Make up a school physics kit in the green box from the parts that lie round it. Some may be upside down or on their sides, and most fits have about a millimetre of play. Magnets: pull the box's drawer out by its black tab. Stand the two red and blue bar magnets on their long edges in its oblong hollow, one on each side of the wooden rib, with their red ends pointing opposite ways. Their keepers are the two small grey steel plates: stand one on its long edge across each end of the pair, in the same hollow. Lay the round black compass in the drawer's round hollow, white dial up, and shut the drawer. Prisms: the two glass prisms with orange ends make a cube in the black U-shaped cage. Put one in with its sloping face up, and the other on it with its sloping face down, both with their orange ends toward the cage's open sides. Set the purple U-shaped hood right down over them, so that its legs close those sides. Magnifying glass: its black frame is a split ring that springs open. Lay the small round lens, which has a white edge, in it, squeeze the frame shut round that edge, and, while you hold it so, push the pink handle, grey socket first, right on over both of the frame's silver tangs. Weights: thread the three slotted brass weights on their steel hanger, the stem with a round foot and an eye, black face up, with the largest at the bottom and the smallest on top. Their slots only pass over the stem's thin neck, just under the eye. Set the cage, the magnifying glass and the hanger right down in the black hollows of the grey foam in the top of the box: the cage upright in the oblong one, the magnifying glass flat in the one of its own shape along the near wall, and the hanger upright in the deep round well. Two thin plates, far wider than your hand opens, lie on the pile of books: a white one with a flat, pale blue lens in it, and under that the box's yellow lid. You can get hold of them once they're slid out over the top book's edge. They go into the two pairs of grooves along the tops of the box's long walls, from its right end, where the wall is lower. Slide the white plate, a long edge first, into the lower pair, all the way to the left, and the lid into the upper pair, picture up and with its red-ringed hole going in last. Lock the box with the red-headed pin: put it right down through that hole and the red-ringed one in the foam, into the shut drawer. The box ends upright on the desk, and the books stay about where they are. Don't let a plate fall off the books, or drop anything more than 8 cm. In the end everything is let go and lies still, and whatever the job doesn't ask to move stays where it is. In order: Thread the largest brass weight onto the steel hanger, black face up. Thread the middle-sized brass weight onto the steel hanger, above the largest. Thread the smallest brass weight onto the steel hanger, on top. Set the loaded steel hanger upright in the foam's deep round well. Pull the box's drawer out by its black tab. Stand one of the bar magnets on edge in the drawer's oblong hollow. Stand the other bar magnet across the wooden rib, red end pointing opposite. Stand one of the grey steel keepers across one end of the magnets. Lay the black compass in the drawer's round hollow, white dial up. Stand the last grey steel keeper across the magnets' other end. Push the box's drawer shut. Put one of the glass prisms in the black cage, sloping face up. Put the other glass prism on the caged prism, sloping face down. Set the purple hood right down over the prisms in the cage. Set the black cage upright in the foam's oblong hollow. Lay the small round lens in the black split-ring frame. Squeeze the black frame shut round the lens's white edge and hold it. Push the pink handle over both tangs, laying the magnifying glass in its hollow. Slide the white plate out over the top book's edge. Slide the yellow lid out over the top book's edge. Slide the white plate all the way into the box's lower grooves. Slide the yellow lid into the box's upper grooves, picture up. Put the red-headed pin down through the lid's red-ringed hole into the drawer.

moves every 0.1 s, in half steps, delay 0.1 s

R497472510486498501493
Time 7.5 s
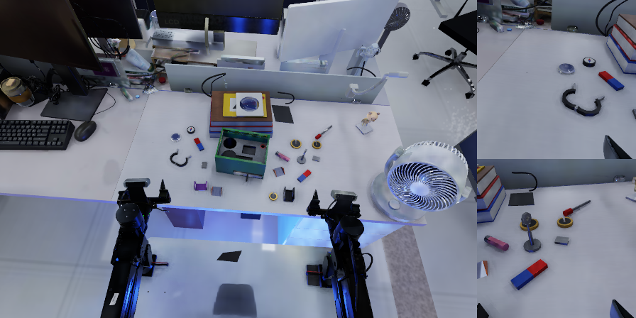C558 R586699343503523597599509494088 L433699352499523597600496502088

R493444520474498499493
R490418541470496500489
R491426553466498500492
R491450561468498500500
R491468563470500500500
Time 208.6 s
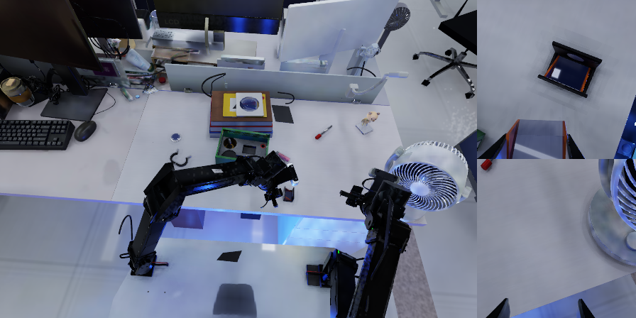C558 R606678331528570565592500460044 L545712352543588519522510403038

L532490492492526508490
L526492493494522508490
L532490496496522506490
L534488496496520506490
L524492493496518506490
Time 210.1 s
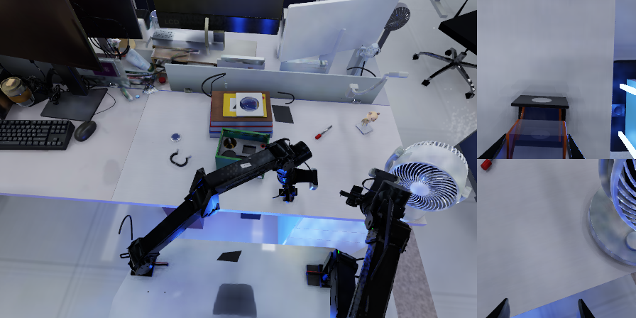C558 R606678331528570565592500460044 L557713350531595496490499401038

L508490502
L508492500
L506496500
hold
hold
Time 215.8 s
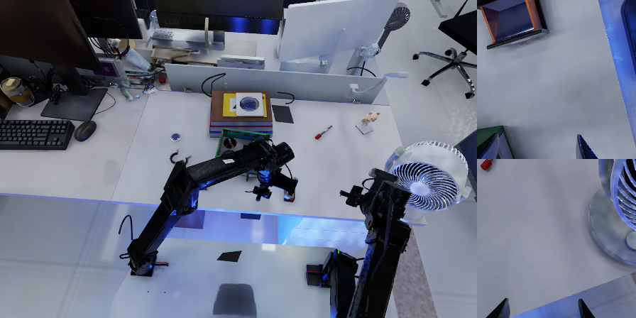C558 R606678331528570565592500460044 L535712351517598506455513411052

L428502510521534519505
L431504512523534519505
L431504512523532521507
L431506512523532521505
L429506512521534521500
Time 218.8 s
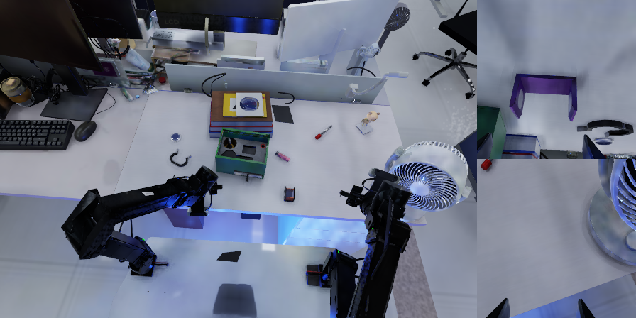C558 R606678331528570565592500460044 L473716358499581558400502496060

L496504500
hold
hold
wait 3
L498512506
L499520510498502500500
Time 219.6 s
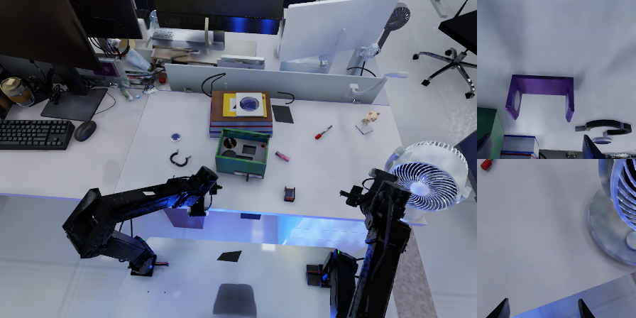C558 R606678331528570565592500460044 L473717358497581558400500495060

L501520510
L504512508
L504512508
L504512506500504498500
L504514506
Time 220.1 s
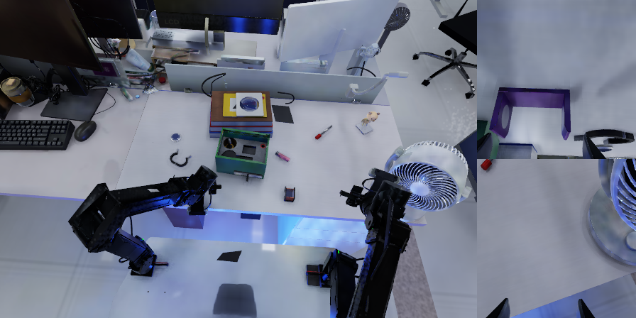C558 R606678331528570565592500460044 L472721360497581558400499496060

L506514508
L506508506
L506502502
L504500500
hold
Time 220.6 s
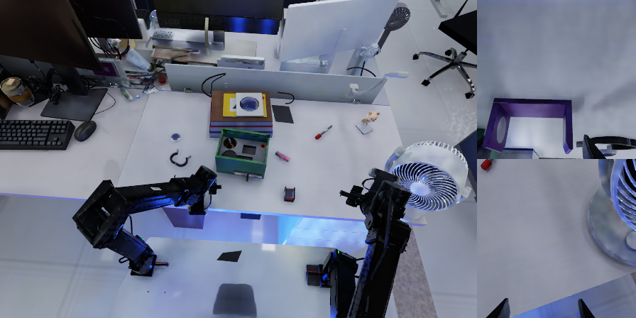C558 R606678331528570565592500460044 L472723361498581558400499497060

L504500498
L504500498500500500478
L502500500500500500478
L500500500500500500488
L500500500500500500492
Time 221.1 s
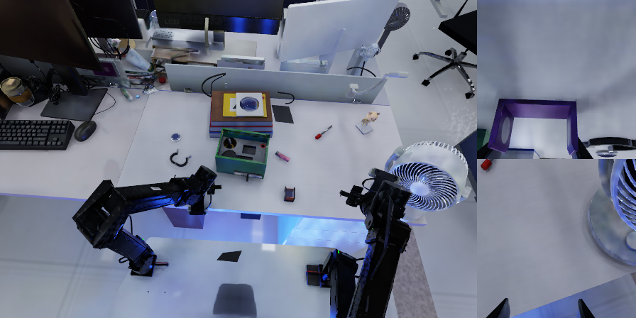C558 R606678331528570565592500460044 L472723361498582558400500497046

L500500500500500500492
L500500500500500500493
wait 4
L500480500494496496490
L498460500486492493490
L498468498477488487490
L496492494469486484490
L495508488465484482490
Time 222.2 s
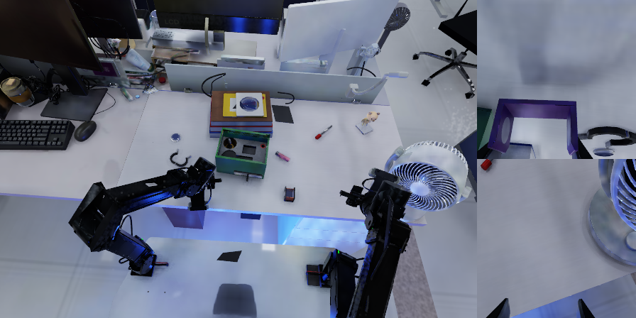C558 R606678331528570565592500460044 L472718362500587550400505492046

L499508490465484482490
L502506492465484482490
L502506492465484480490
L501506490463484480490
L501506490463484480490
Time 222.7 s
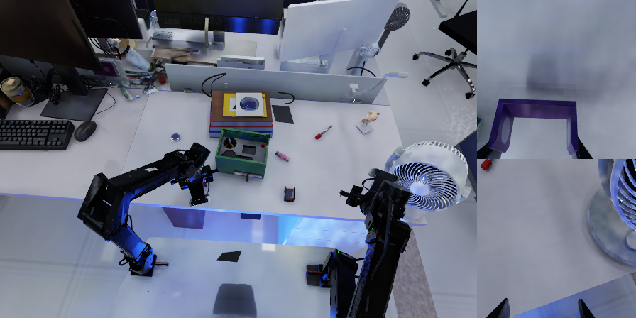C558 R606678331528570565592500460044 L472719362508596526404514476046

L501504488465484480490
L501504488465484480490
L503502490463484480490
L501502490463484480490
L501502488463484480490
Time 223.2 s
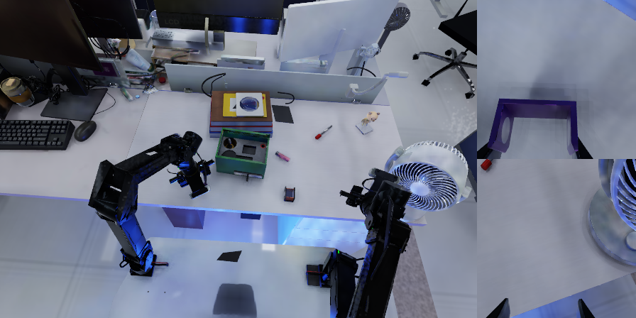C558 R606678331528570565592500460044 L471720361520598502411519458046

L503502486463484480490
L505500488465482478490
L505498488465482478490
L505496490463482478490
L505496488463484480490
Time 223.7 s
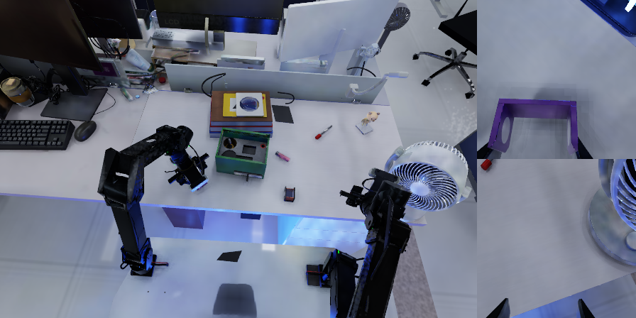C558 R606678331528570565592500460044 L471721361536592481421519441046

L505496486463484478490
L505494488463482478490
L505494490463482478490
L505492490463482478490
L505492488463482478490
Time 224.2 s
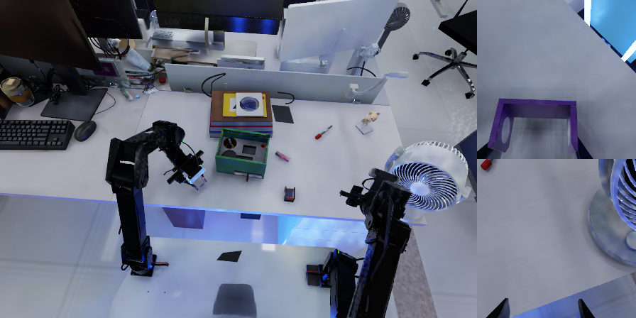C558 R606678331528570565592500460044 L471722361552578465433511427046

L505490490463482478490
L506494492471488481490
L508498492479492485490
L508502494485494489490
L506502496486494491490
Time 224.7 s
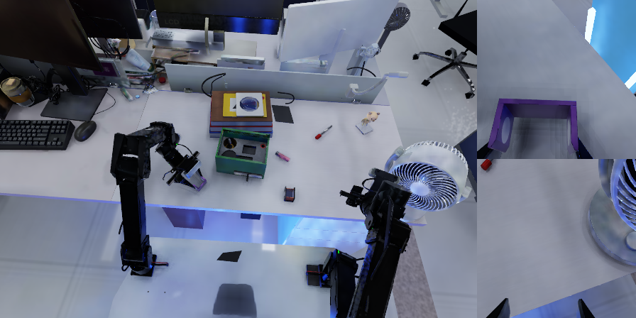C558 R606678331528570565592500460044 L471724360564563456442502419046

L504500496488494493490
L506494494492496492490
L506490494496496494490
L506490494496498496490
L504490496496498496490
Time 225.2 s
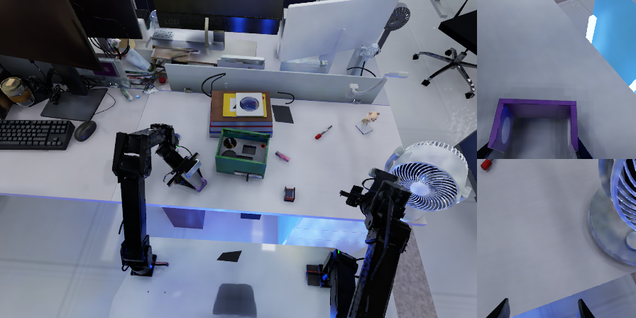C558 R606678331528570565592500460044 L471726360566560455443500418046

L504488498496498496490
L504488496496498496490
L504492496
L502494498
L500496498
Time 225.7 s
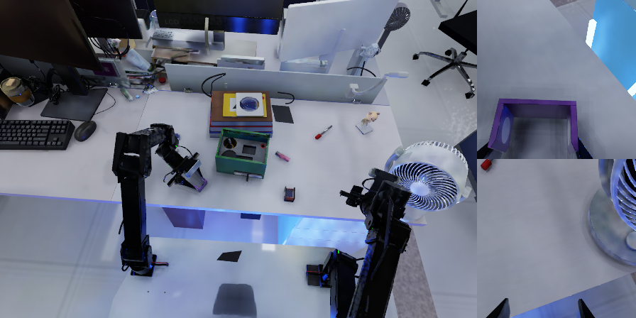C558 R606678331528570565592500460044 L472725360567559454444500417046

hold
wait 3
L502506500
L502512500
L500510502
L500514502500500498490
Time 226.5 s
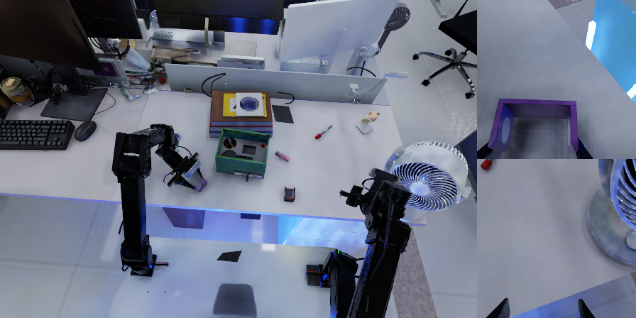C558 R606678331528570565592500460044 L472725360567558454444500417046

L500518500
L500516502
L500510502
L500508502
L500506502
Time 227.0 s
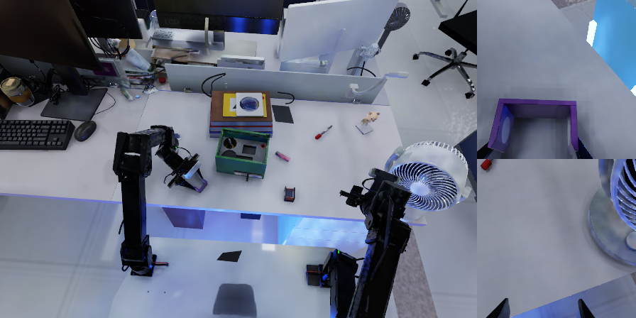C558 R606678331528570565592500460044 L472726360568558454444500417046

L500506502
L500506502
L500506500
L500500500
L500500500500500500490
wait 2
L500500500500500500518
